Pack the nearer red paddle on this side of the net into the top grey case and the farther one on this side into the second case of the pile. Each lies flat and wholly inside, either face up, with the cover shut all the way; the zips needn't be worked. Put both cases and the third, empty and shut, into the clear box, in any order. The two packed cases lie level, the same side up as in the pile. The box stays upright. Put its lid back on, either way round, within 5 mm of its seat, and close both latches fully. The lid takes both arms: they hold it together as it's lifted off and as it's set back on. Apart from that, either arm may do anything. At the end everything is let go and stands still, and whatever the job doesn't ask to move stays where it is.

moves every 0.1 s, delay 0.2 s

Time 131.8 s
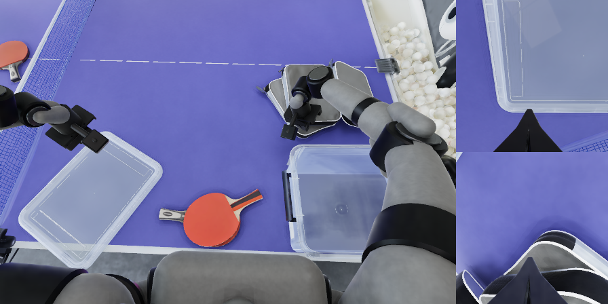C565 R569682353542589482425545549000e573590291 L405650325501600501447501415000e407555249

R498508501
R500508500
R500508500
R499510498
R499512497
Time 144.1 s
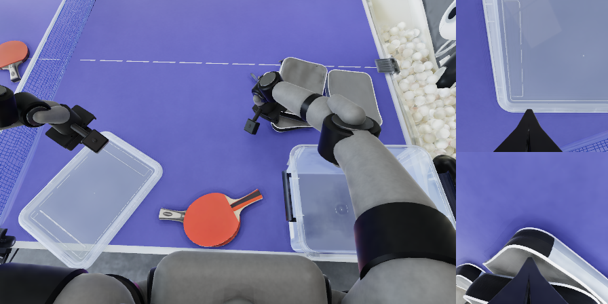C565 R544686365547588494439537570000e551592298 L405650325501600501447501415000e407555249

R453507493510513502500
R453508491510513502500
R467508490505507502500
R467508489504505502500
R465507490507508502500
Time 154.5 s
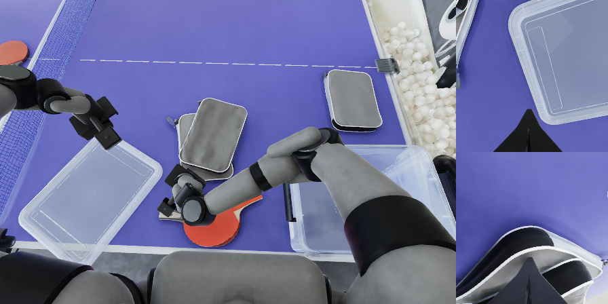C565 R468686312495588547420468551000e544600295 L423648332510599500420508440000e410557259

R509472504 L522499511501513497500
R508469513498498499514 L523499512501513497500
R515470512494496497510 L525498512501515496500
R517473516496498498508 L523498511501513496500
R520476517495497498509 L523499511501512496500
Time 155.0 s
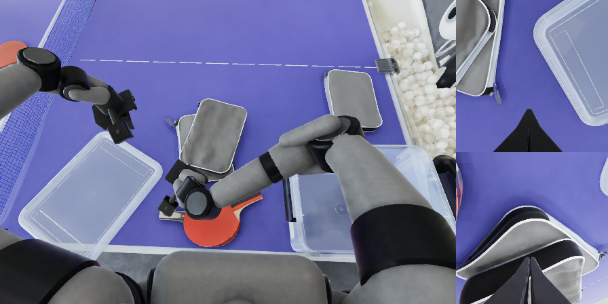C565 R472674311495592539416475549011e551591296 L436647337516599498408514462000e412560267

R522476515492495497509 L523499511501514496500
R522475519493496497507 L524498511501513496500
R523476519493496497512 L525499510501513497500
R523475515491495497511 L525499511500514497500
R521476517493496498507 L524499510500513496500
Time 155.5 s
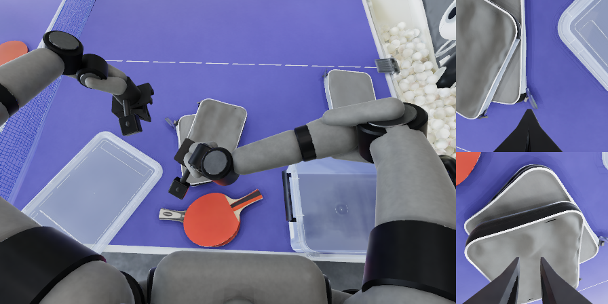C565 R480663317495596528412483544021e563580293 L446646341521598496404519481000e416564275

R522475518494496498512 L515500506500507497500
R522477515492495497511 L504502501
R521477518493496497506
R514486515497499498500
R511490509498499499511
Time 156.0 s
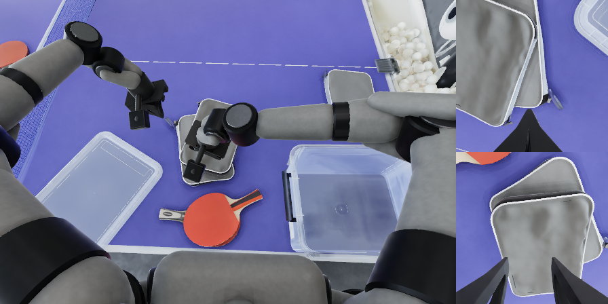C565 R490650322497599510406493534039e573572289 L453646344523597492403523494000e419567280

R510489508496498499511
R511487512497499499507
R511490512498500498500
R508493507
R506493508499500500500
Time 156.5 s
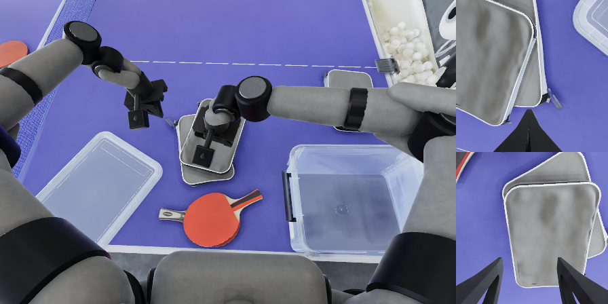C565 R493646324498600505405497531050e575569287 L453646344523597493403523495000e419567280

R507493507499500500500
R508494508499500499500
R507494507498500499500
R505494507
R504496506
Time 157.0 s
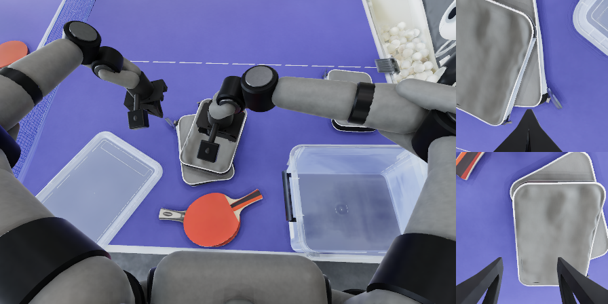C565 R496643325500600501404499528050e576568287 L453646344523597493403523495000e419567280

R503498504
R503499505
R502499505
R502499504
R502498504
R502499503
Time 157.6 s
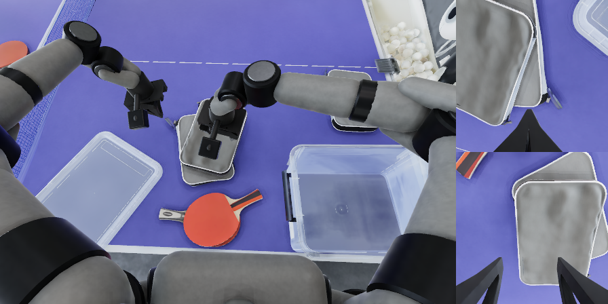C565 R497642326500600500404500528050e576568287 L453646344523597493403523495000e419567280

R501499503
hold
hold
hold
hold
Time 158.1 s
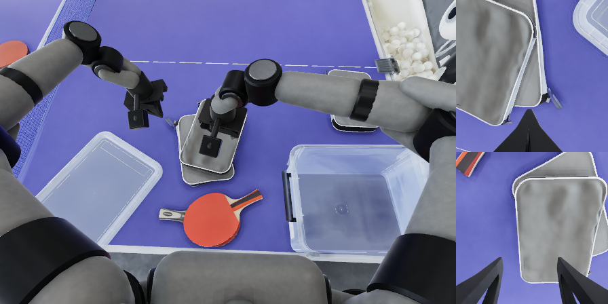C565 R497642327500600501404500529050e576569287 L453646344523597493403523495000e419568281

R507512505500500499483 L504513504
R515524509499500498483 L509527509
R519533511499500497491 L513538509
R511525505 L512528506
R510523506500499499484 L510525508
R512527508500499499483 L510528512
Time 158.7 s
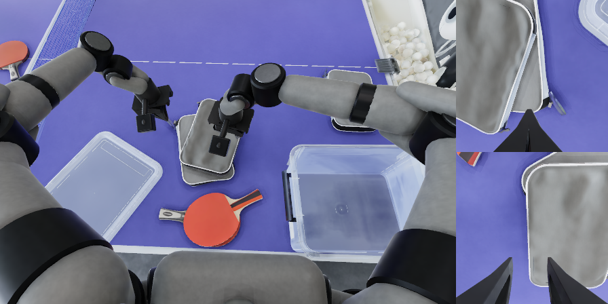C565 R504650330504600499405504530032e577571287 L455655346523597492403523495000e421574284

R517533510499500498491 L513533514
R511524505 L512527505
R507524505499499500487 L511526506
R508529507500499500486 L510528510
R510532506499500499500 L511529510
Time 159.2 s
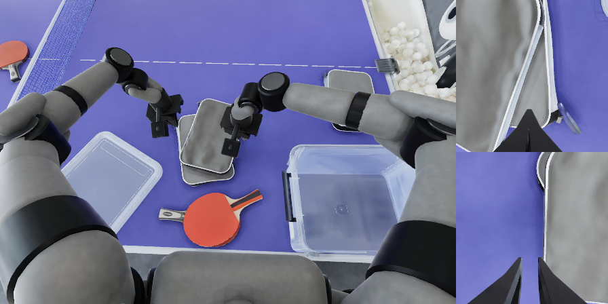C565 R511661335507600499405507530010e577577288 L459668350523597491403523495000e425584289

R505534502 L513535502
R499536502 L511534502
R496526498 L508522502
R496526497 L506509500
R493530500 L502500503
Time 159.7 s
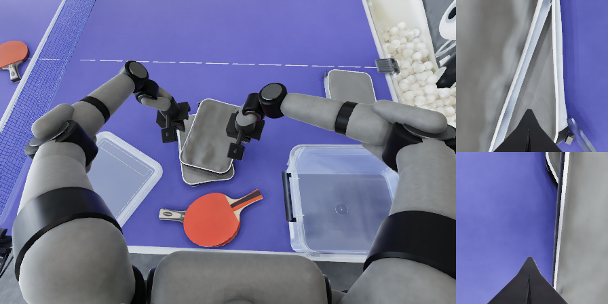C565 R515677337509600497405509531000e574585290 L463684352523597491403523495000e430593293

R488523500 L507498503
R482511499 L513499501
R484501502 L511499500
R489499503 L505499500
R491494501 L505499499
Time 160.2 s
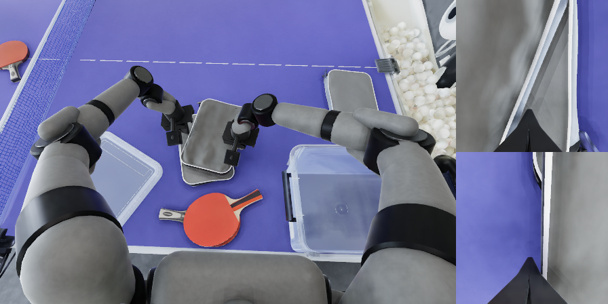C565 R511685338509600497405509530000e571591292 L465684353523597492403523494000e431595293

R493490500 L506499499
R494486500502499505500 L506499500
R493482500503500511500 L506499500
R492482501504500517500 L505499500
R493482502505500520500 L505499500
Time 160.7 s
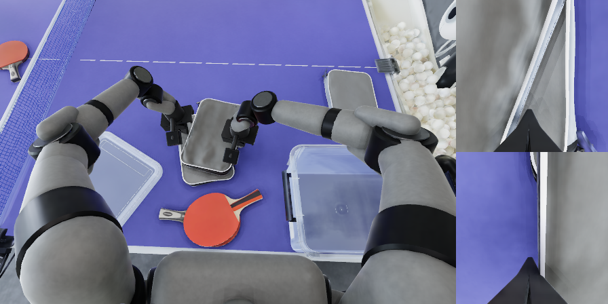C565 R511682339506600499405506530000e572590291 L465684352523597492403523494000e430594293

R492482500506499521500 L503500500
R492483500506499520500e525501484 L502500501
R491482500506499520500e522503485 L502500501
R489483499505499521500
R486482497505499521500
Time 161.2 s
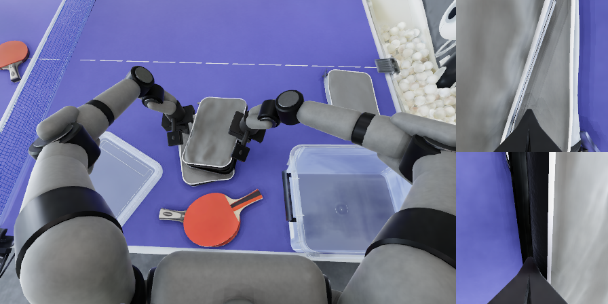C565 R510673341476597509408474530000e583587285 L466684352523597492403523494000e430594293

R485481499506499521500
R482481499505498519500
R480482499504498517500
R473478501501498505500 L495499501
R469475502498498494500 L488498503
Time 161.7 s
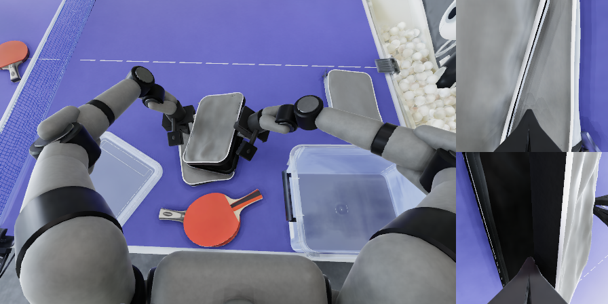C565 R506665342447583519421444526000e589587279 L466684352523597492403523494000e431594293

R475480503498499493500 L487498503
R474479505499499493500 L480497503
R476483504496500489500 L472496504
R471480505497499489500 L468496506
R467477507499499492500 L470499504
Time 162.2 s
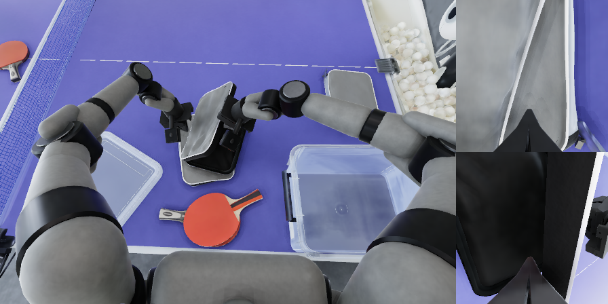C565 R495656344455588514416452526000e584585284 L464682355524597493403524496000e431594294

R468481507498500493500 L473500502
R471484506498500494500 L478500501
R468486506499499496500 L483500499
R466489507499500497500 L487501498
R466491507499500498500 L488501498
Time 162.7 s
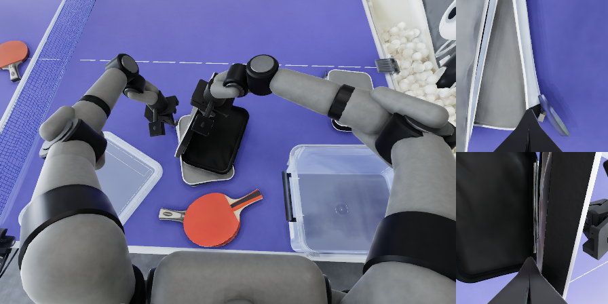C565 R480646348468594511410467527000e569582293 L452680359524597494403523495000e433596295

R464494506 L490501498
R462499507 L492502497e503494502
R462501507 L494502497e504492502
R489501493499499497514 L492501499
R516499481498499493513 L493497503
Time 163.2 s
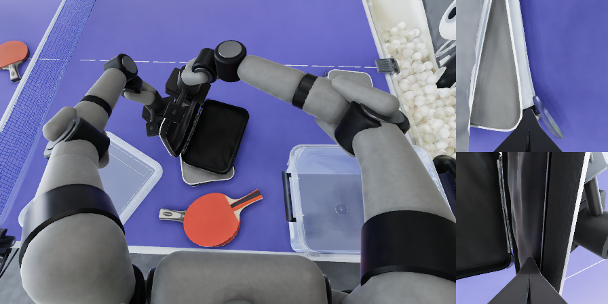C565 R466644353470595510410469529000e557583298 L451681358525597492403524495000e434596296

R530500482498500492511 L492499501
R532498486499501493513 L494501500
R532498482498500492513 L496501499
R529498482498500493508 L498500500e504494502
R529498483498501493514 Le505493502
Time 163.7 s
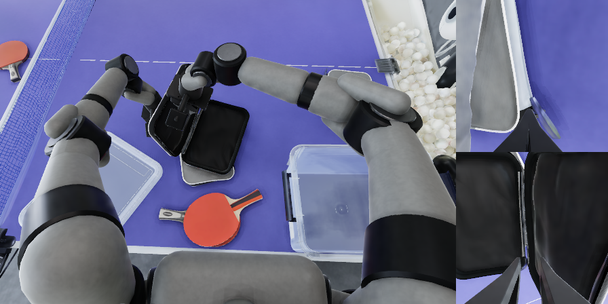C565 R473643346480598507406479528021e560580296 L450681358524597492403523495000e435595296

R530499481498501492513
R528499483498500493508 L503499501
R517498491499500496500
R514499492499501497514
R513500488499500496514
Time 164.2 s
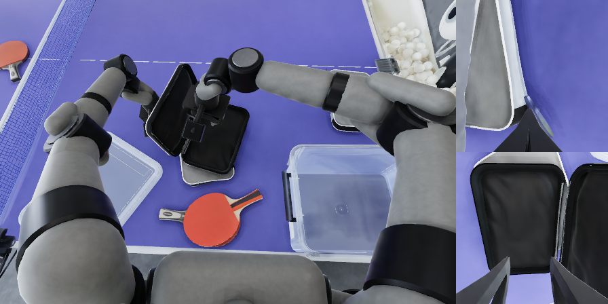C565 R487642337492600503405491529037e569573292 L449681358523597492403523494000e435593297

R513500489499500496508
R512500493 Le506495502
R509500493499500498500 Le506494502
R508501493
R506500494499500498500
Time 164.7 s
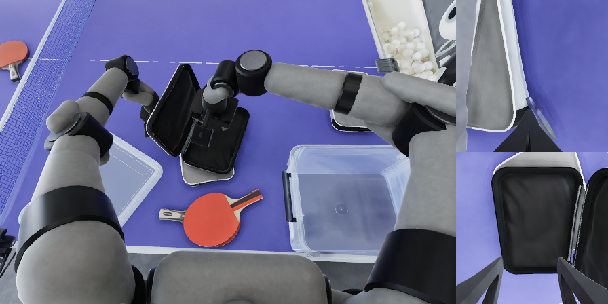C565 R492642333497600502405496530050e572571290 L449681358524597492403523494000e436593297

R506501494
R506500494499500498500
R506501494
R503501496
R501501497e498494499
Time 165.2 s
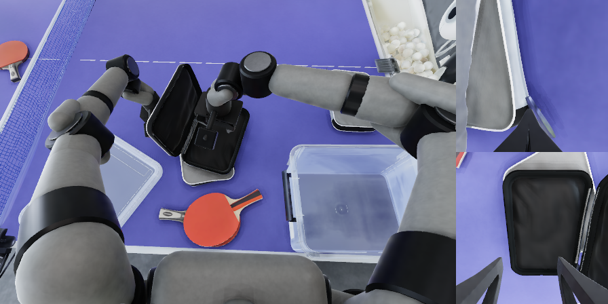C565 R495641332499600501404499529050e573569289 L449680358524597492403523494000e437592297

R500501497e497495499
R498500499
R498500500
R498501500
R498501499
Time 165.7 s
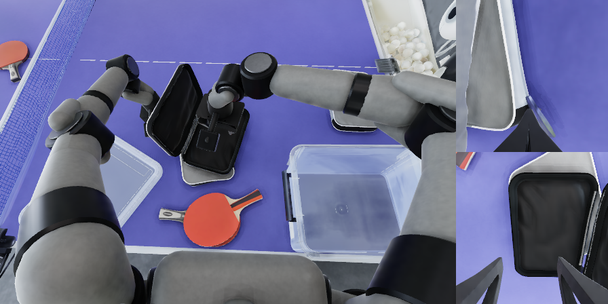C565 R496642330500600501404500529050e573568288 L449680358524597492403523494000e437592297

hold
hold
R502509488500505500500
R505518476500509500500
R506523467499510499500
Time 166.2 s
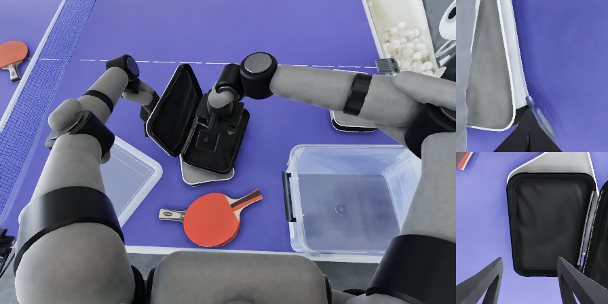C565 R495642330500600501405499531050e574568288 L449680358524597492403523494000e437592297

R505514481500507500500
R505514482501507500500
R507518478501510500500
R508522470500511499500
R508521473501512499500
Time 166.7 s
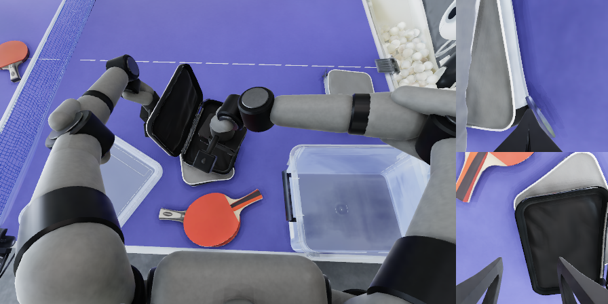C565 R497651318500600501411500546050e576568286 L449680358524597492403523494000e437592297

R509521473502512499500
R507517479502509499500
R508516480502510499500
R510518480504513498500
R512520475503513496500
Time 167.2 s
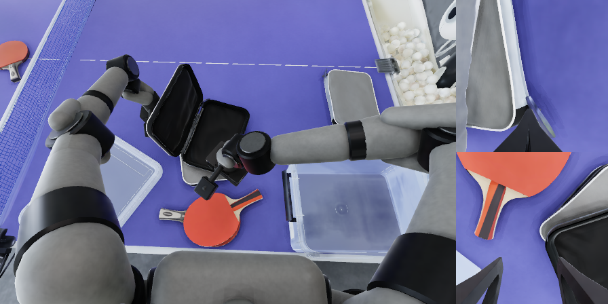C565 R502662306503600502423501564050e577572285 L449680358524597492403523494000e437592297

R509516480503512496500
R503508491503507498500
R504507491503506498506
R507507492504507498506
R507508490503507498500
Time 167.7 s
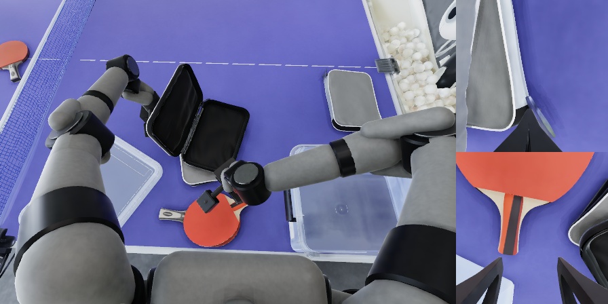C565 R508670298511599507439501580052e575578287 L449680358524597492403523494000e437592297

R502504494501504499500
R500503496501503499500
R502504496502503499500
R503505494502503499500
R504504495501503499500
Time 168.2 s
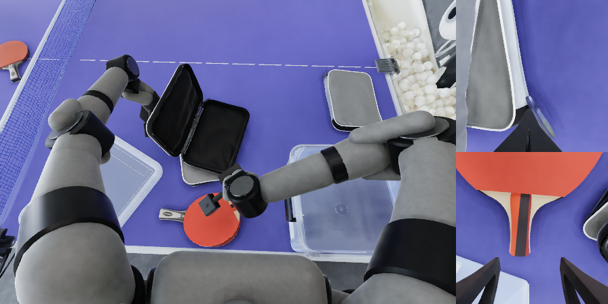C565 R510672295515599509447500585055e573582289 L449680358524597492403523494000e437592297

R503503496501504499500
R503504496502504499500
R501504496e494503503
R499502498e495499502
hold
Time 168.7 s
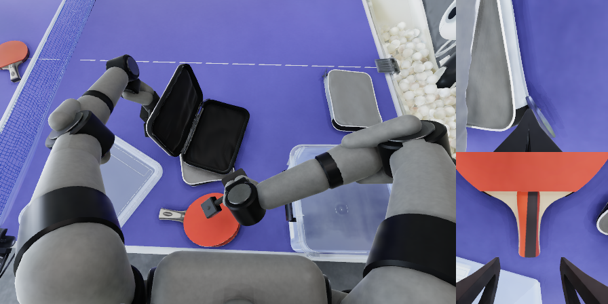C565 R512675293518598510453500588055e572585289 L449680358524597492403523494000e437592297

hold
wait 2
R502514501
R503529502500499499500
R504537499
R500532498
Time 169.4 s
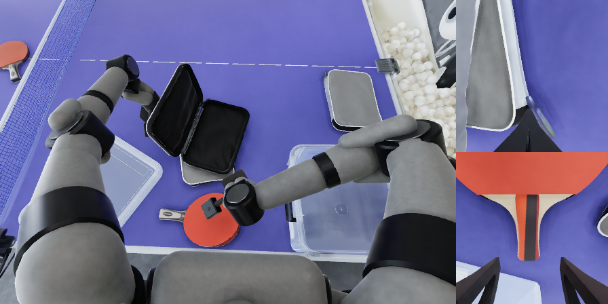C565 R514680294519598511453499588055e571588290 L449680358524597492403523494000e437592297

R499528498
R500520497
R500513498
R499506499500499501460
R499502499500499501460
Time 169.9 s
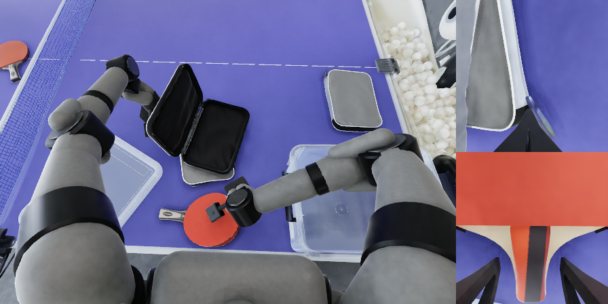C565 R515691294519598510453500588055e570596289 L449680358524597492403523494000e437592297

R499501498500499501460
R498501498499499501472
R498501498500499501471
R498500498500499501471
R499483499
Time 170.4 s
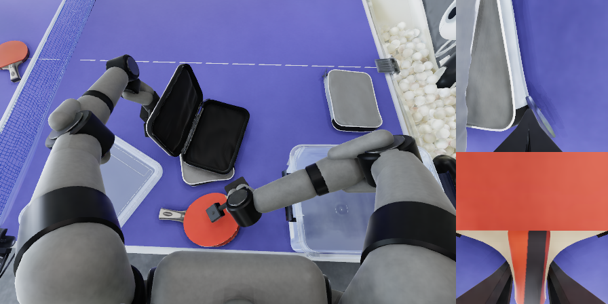C565 R514692294518598511452500588030e570596289 L449680358524597492403523494000e437592297

R499465499
R500453500
R502452502
R504471501
R503489501
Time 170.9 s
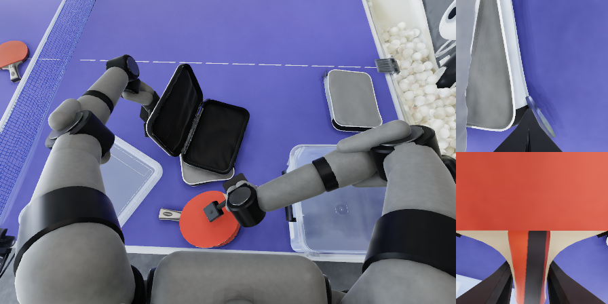C565 R513680293516598511450498587030e572588289 L449680358524597492403523494000e437592297

R503500498
R503500498
R503500498e498496501
R502500498
R500499503
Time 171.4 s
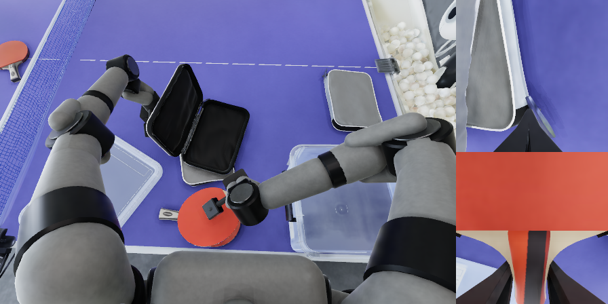C565 R514675292517598509451500587030e573583289 L449680358524597492403523494000e437592297

R498499502
hold
hold
hold
hold
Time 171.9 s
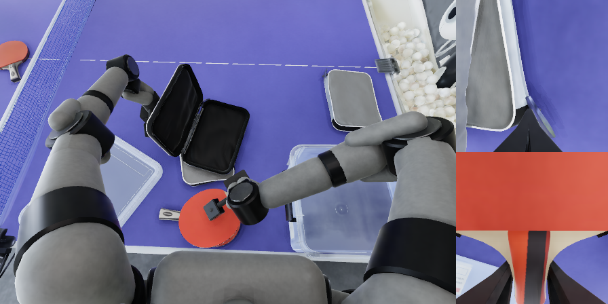C565 R514675293518598510451500587030e572582289 L449680358524597492403523494000e437592297

hold
R498499515499498500490
R495497530499495500490
R496495538500494499490
R500497524500496499490
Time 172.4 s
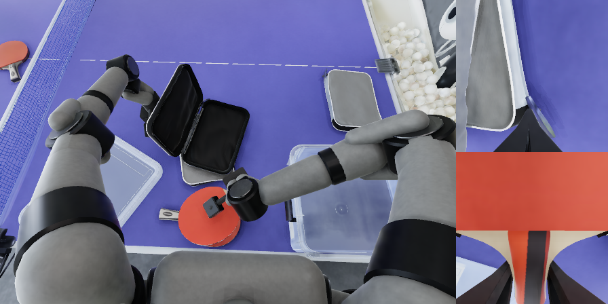C565 R513674297517598511449499586030e572581289 L449680358524597492403523494000e437592297

R499498523500495499490
R496498529499494499490
R496495539500494499490
R497496526500495500490
R497498523500495499490
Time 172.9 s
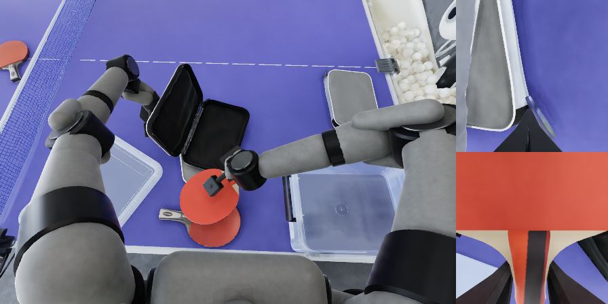C565 R512673312516598512441500581030e571575289 L449680358524597492403523494000e437592297

R496499528499494499490
R495497538500493499490
R498498525500495499490
R497501522500495499490
R494501527499493500490
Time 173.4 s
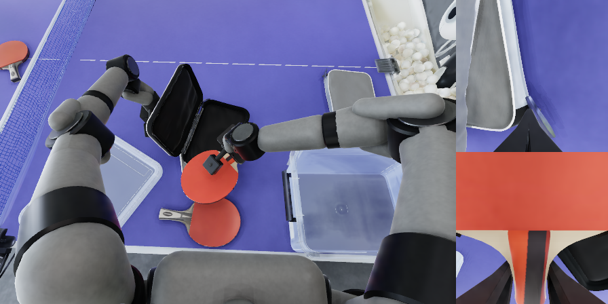C565 R510672330515598515434499575030e568573290 L449680358524597492403523494000e437592297

R493500537500493500490
R498502522499496499490
R496505520499495499490
R493507524498493499490
R493505533500493499490
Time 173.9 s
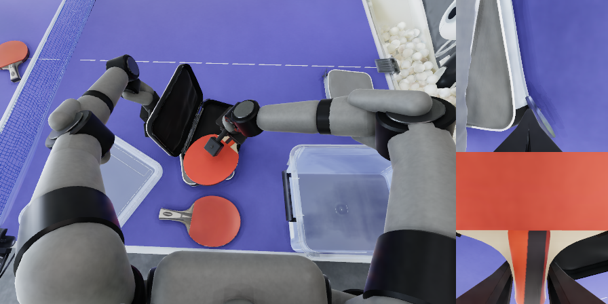C565 R508671342513598517427498569030e565574292 L449680358524597492403523494000e437592297

R497504521499495499490
R496505514499495499490
R497506514499496498490
R496505515499496499490
R498505511499497499490
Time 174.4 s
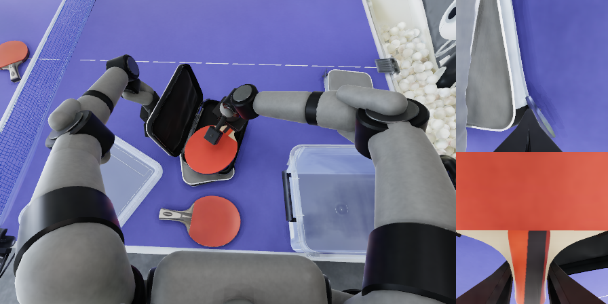C565 R505673355512598518421498561030e560579295 L449680358524597492403523494000e437592297

R499504508499497499490
R498504506
R498503506
R499503505499498499490
R500503504499497499490
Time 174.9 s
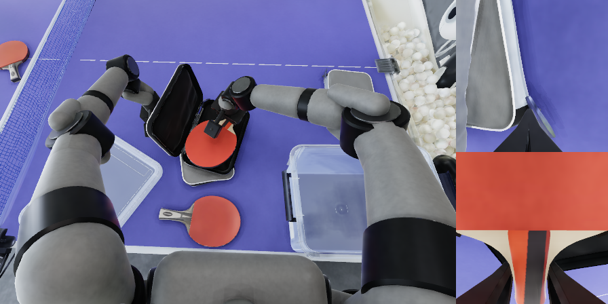C565 R504675361511598518419498558030e556581296 L449680358524597492403523494000e437592297

R500503504
R500503504
R500502501
R501502499
R502501498
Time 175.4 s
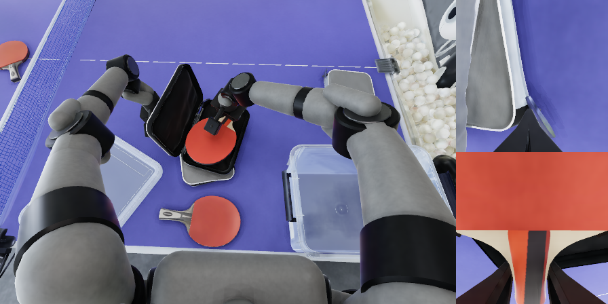C565 R503675364511598518417498556030e554583297 L449680358524597492403523494000e437592297

R501501498
R502501499
R502502499
R501501499
hold
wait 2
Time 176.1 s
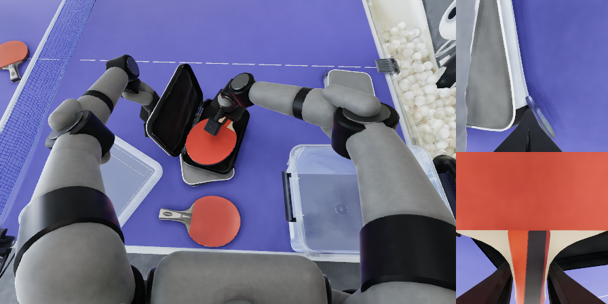C565 R503676363511598518417499556030e554584297 L449680358524597492403523494000e437592297

hold
R500512500
R500524500
R500526498
R497520497
R496510499501499501514
R497503500501499501513
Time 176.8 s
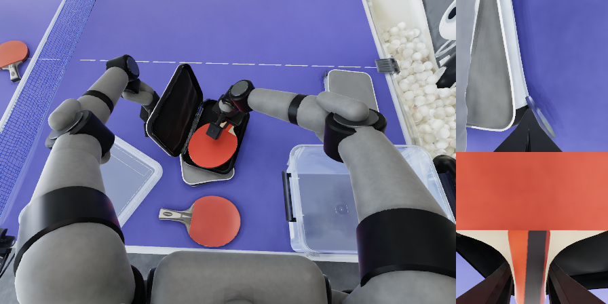C565 R504683363512598517417501556030e552588297 L449680358524597492403523494000e437592297

R498501501501499501513
hold
hold
hold
hold
